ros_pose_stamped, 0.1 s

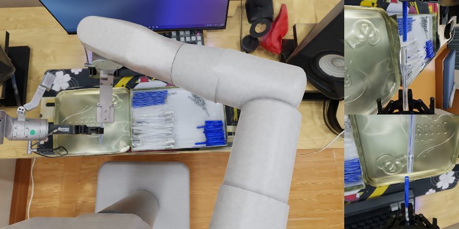R 442 39 105, 12 31 -94, -3 95 31, 5. L 283 53 89, 5 -82 -57, -9 -57 81, 8. Camera 164 -166 768, 23 0 -97, -2 -100 -1
right_pose: {position: {x: 0.4417, y: 0.0391, z: 0.1054}, orientation: {x: -0.008, y: 0.986, z: 0.156, w: 0.060}}
right_gripper: {position: 0.0048}
left_pose: {position: {x: 0.2833, y: 0.0526, z: 0.0889}, orientation: {x: 0.886, y: -0.027, z: 0.043, w: 0.460}}
left_gripper: {position: 0.0083}

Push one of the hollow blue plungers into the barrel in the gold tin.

right_pose: {position: {x: 0.4352, y: 0.0436, z: 0.1046}, orientation: {x: 0.004, y: 0.987, z: 0.156, w: 0.044}}
right_gripper: {position: 0.0000}
left_pose: {position: {x: 0.2836, y: 0.0528, z: 0.0887}, orientation: {x: 0.886, y: -0.027, z: 0.043, w: 0.460}}
left_gripper: {position: 0.0000}
